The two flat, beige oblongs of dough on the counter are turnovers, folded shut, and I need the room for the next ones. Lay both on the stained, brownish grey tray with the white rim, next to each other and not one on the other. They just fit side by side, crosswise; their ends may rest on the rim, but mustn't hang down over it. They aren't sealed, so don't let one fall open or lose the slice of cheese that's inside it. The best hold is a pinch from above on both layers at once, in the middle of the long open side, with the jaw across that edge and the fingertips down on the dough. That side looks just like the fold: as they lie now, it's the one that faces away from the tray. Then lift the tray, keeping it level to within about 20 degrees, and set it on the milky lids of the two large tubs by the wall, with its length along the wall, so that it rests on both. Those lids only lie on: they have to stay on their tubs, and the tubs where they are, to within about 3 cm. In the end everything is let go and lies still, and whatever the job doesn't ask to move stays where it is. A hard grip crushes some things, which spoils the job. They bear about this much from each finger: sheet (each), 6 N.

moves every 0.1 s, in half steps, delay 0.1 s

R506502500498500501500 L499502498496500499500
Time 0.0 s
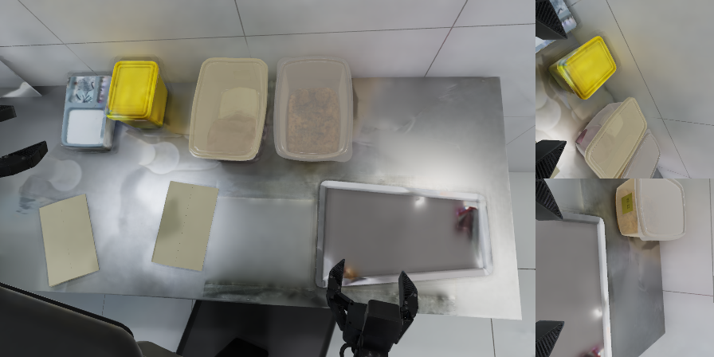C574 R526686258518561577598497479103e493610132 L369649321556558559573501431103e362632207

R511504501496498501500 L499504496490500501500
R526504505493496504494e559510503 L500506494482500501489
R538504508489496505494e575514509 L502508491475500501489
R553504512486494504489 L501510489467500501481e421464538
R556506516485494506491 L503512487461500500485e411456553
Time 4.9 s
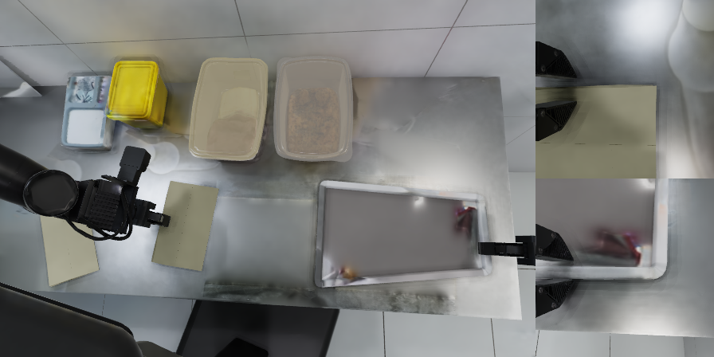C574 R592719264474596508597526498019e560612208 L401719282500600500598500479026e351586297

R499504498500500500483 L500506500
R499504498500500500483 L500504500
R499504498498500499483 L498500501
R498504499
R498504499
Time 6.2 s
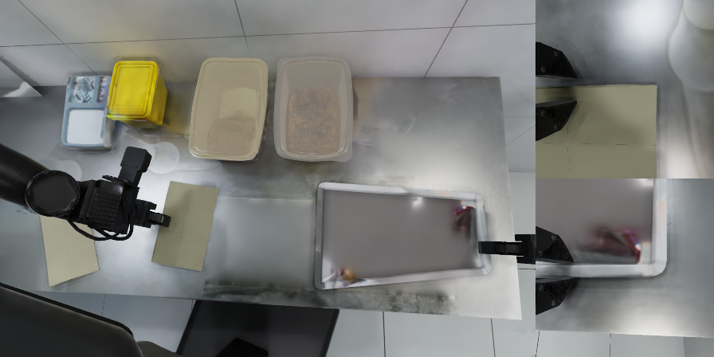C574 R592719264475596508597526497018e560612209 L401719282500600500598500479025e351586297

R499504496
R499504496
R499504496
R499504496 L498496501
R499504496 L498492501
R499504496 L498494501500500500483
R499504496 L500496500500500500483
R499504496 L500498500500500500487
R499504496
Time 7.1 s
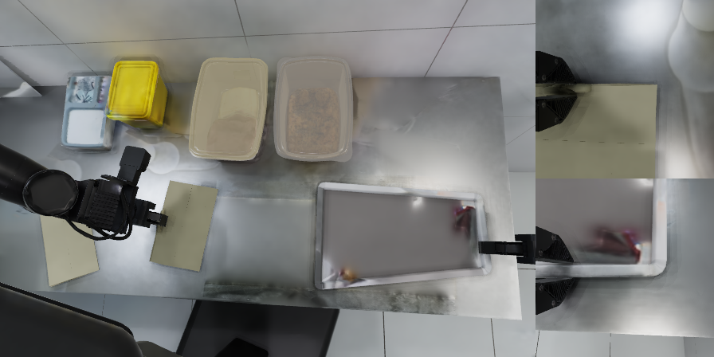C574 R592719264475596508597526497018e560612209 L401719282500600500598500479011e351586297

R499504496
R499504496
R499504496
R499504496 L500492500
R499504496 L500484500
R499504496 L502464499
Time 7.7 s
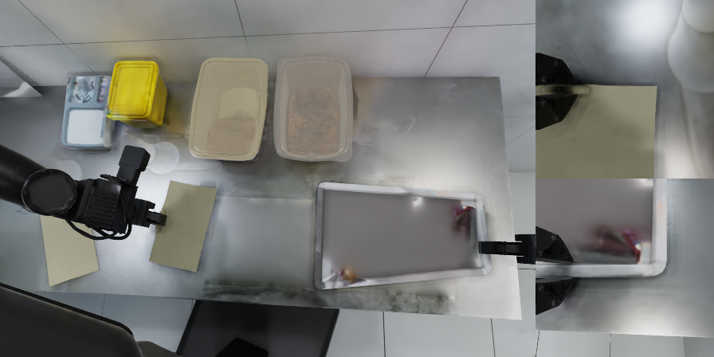C574 R592719264475596508597526497018e560612209 L401717282500600500598500479010e349584296

R499504496 L506448498
R499504496 L517436502
R499504496 L523428502
R499504496 L535424501
R499504496 L543426499
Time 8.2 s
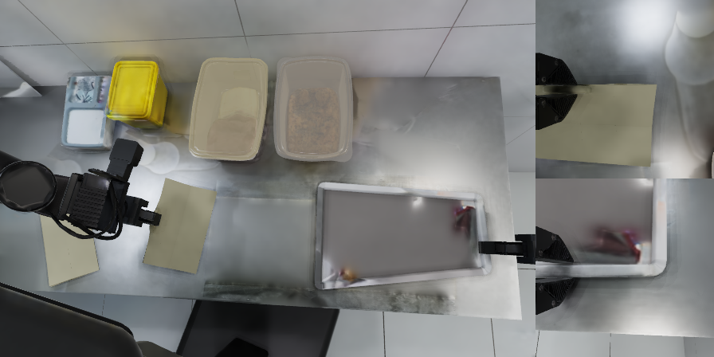C574 R592719264475596508597526497018e560612209 L403703280499600499598501479010e344579293

R499504496 L557430497
R499504496 L562436493
R499504496 L566442492
R499504496 L568448490
R499504496 L559450490
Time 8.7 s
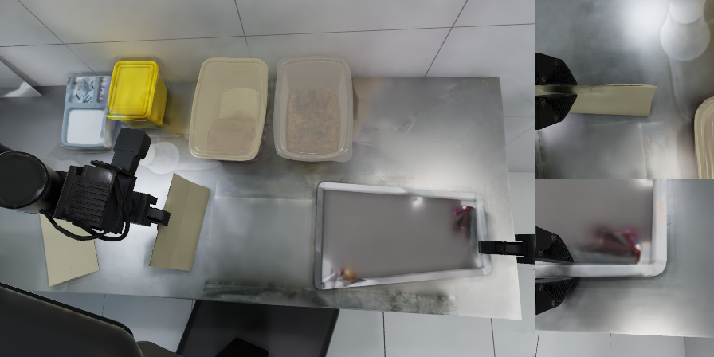C574 R592719264475596508597526497018e560612209 L417687278499600500598501480010e347576296

R499504496 L548450487
R499504496 L531460492
R499504496 L520470499
R499504496 L509484502
R499504496 L505492503
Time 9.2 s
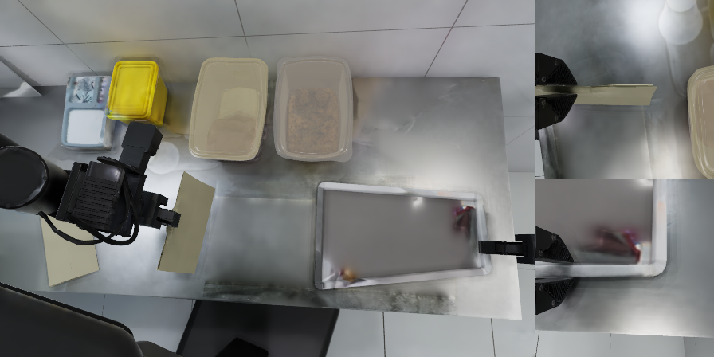C574 R592719264475596508597526497018e560612209 L425678276499600500598500479010e353574300

R499504496
R499504496
R499504496
R499504496
R499504496
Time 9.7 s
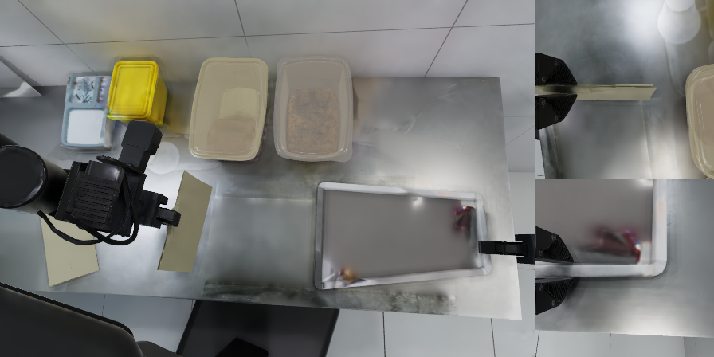C574 R592719264475596508597526497018e560612209 L425677276500600500598500479010e353574301

R499504496
R499504496
R499504496
R499504496
R499504496
R499504496
R495500495 L510500499
R493496496 L518500499
R474492495 L534500497499500498500
R460490496 L546502496
R435490499501502502490 L569502494499498496500
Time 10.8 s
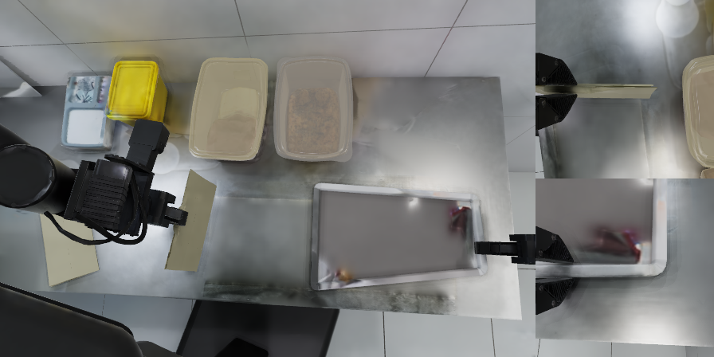C574 R589718264475597507597525497018e560613206 L430677277500600500598500480010e359574303

R419492499 L583502492500498494500
R406494499 L601500489499498490500
R402496498 L610500485497496488500
R397496501 L617500487497494488500
R390498501 L617502487497492488500
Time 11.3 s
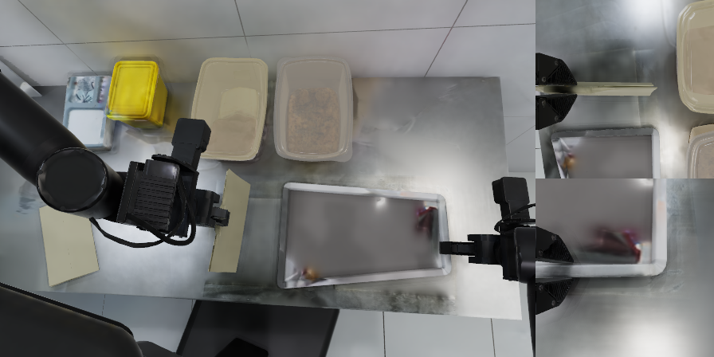C574 R568717264476597507597524496018e557617197 L453676275507600500599493485010e378580310

R387498502 L617502487498492486500e576552498
R385498502 L616502485498492486500e573556493
R383498503 L614508484497494488500
R383498503 L614510484497494488500
R388500501 L602512487497494490500
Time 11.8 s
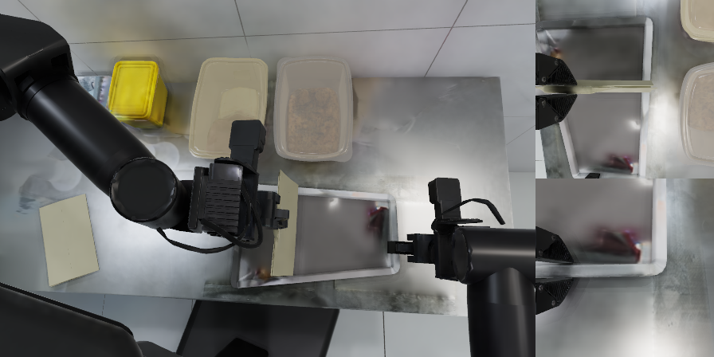C574 R540718265476597507597525497018e547628192 L482676274518598500598482492010e398591309

R403502502 L592514487498496494500
R419506501 L572516491e547544475
R429508499 L560514492499500496500e534546474
R454506498 L539518489
R468504498 L527514493
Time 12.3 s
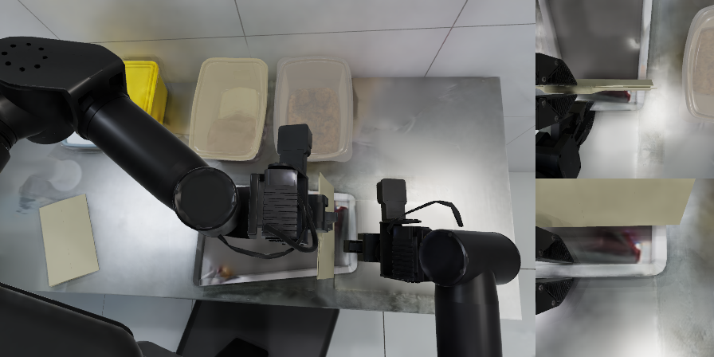C574 R519719265475597508597525496018e540633192 L501679272522597500597478495010e411599305

R487502497e514490496 L512510497
R493502498e526484495 L499508498
R505502495 L484512500
R507500496 L471516502e471518500
R507500496 L455518502499498502500e461518500
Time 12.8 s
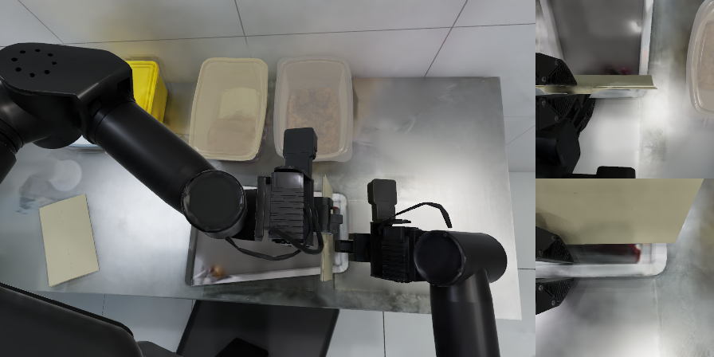C574 R515719266474596508596527496017e542632192 L501681272523597500597477494010e410600304

R505500496e531478498 L446520498497498505500
R505500496e537474500 L440522502500500506500
R508502498 L435526503500500508500
L433534504500500508500
L433540506500500508500
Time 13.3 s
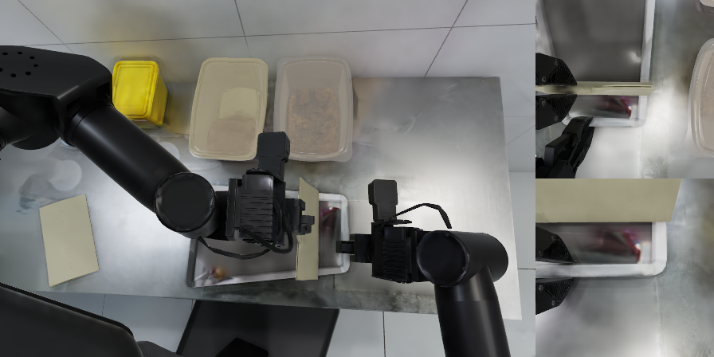C574 R516719265474596508596526497018e545629192 L488686272519598499598481495010e402602305

Re534474501 L435550505501500510500
Re536470503 L438556502501500510500
R503502497 L446564500501500510500
L451572501501500510500
L461572500499500513500
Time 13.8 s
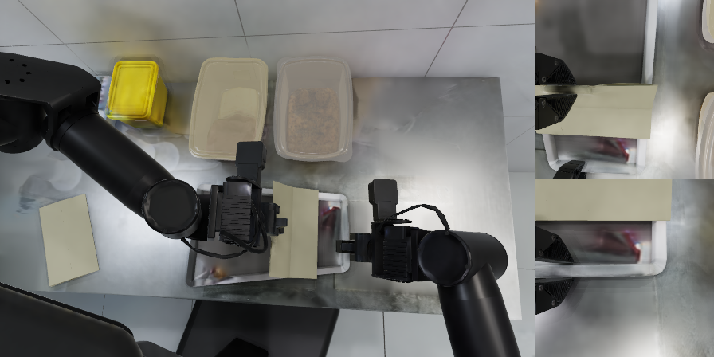C574 R516719265474596508597526497018e549627193 L475698273511599500599489495010e396605304

Re523478502 L467572501499498513500
Re525478501 L481562499501500510500
L486554495501500510500
L493538496500500508500
L495526495
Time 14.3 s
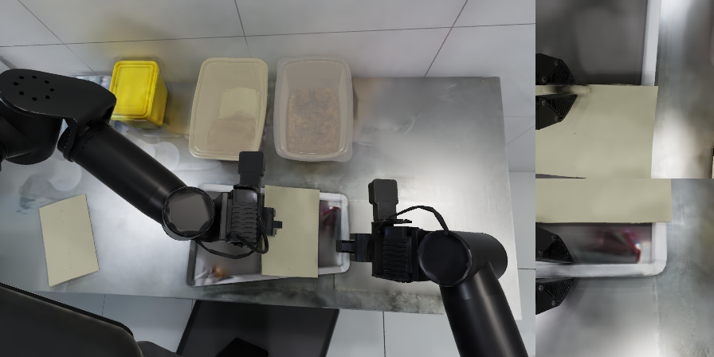C574 R516719265474596508596526497018e551624194 L469713274502600501600498496009e398609301

L496514495
Re510490499 L496508495
Re510490499 L499504496
L497504497
L497504497
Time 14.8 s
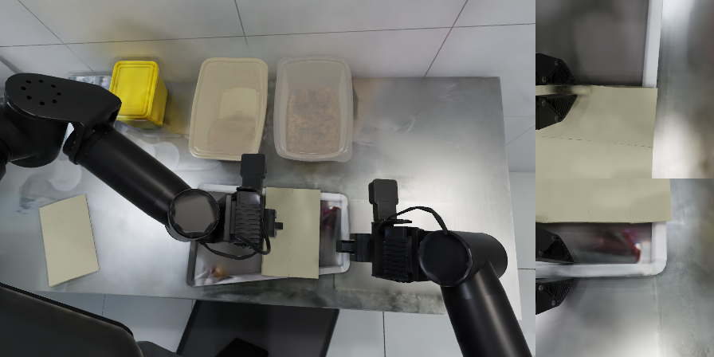C574 R516719265474596508596526497018e552623194 L469715274501600501600499496009e399610301

L498504499
hold
hold
hold
hold
L500500500501500502517
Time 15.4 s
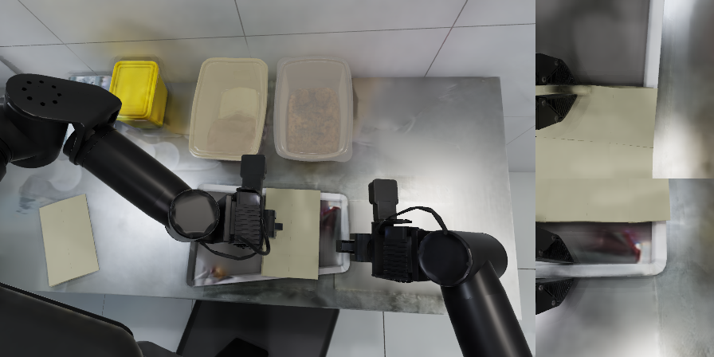C574 R516719265474596508596526497017e552623194 L468715273501600501600499495009e399611300

L500500500501500502517
L502500499500500500513
L500500500500500500505
hold
hold
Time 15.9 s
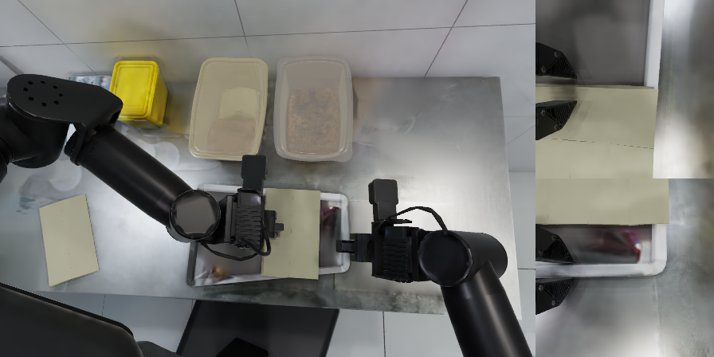C574 R516719265474596508596526497017e552623194 L468715273500600501600500495025e399611300

hold
L496490501
L494482502
L480466501
L466454505
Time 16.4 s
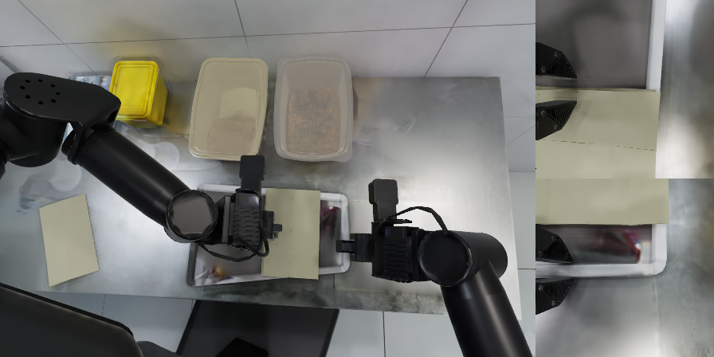C574 R516719265474596508596526497017e552623194 L467713273500600500600500495025e397609301

L438450507
L417450506
L389462503500494500500
L378472502500490500500
L367486497498488501500
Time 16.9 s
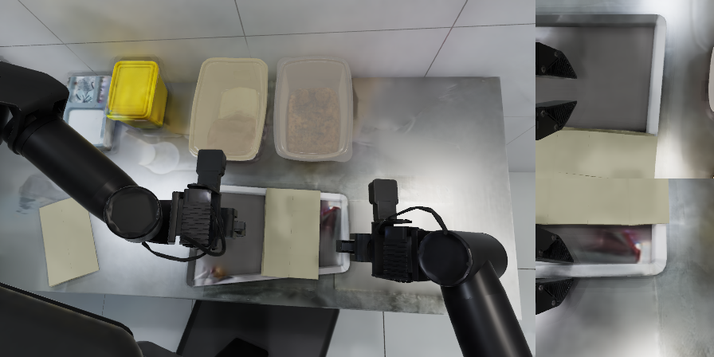C574 R516719265474596508596526497017e552623194 L447703273500600500600500497025e379602303

L365492493500486500500
L359496493501484502500
L361496490499484502500
L361496492499484502500e360448405
L362496494500482500500e361442378
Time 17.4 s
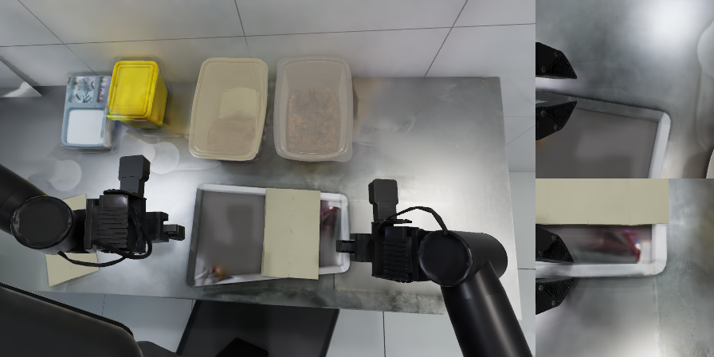C574 R516719265474596508596526497017e552623194 L411701270500600500600500508025e344590287

L359498493500480500500
L362496494501480502500
L361496501502480501500
L359496501502478501500
L356496504503478503500
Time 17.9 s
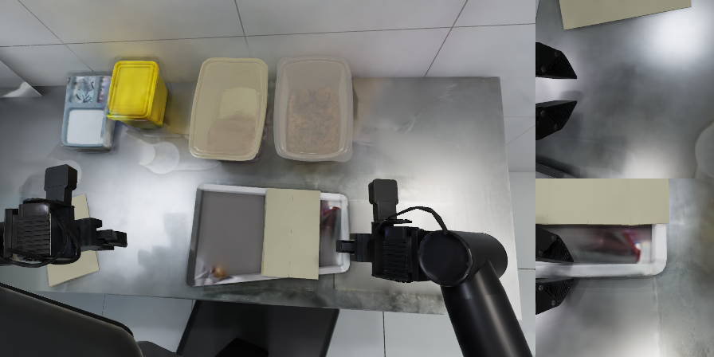C574 R516719265474596508596526497017e552623194 L381701267501600499598499519025e321577254

L356498498503482503500
L360500495503486503500
L362502494501488504500
L367506499499492504500
L372508502e503486474
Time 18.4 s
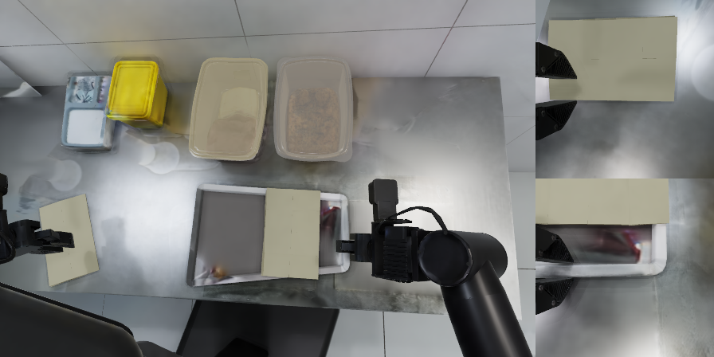C574 R516719265474596508596526497017e552623194 L346702266501600500595499531025e318566229

L391508503e503496481
L407508509
L436504509
L454502504
L480502503
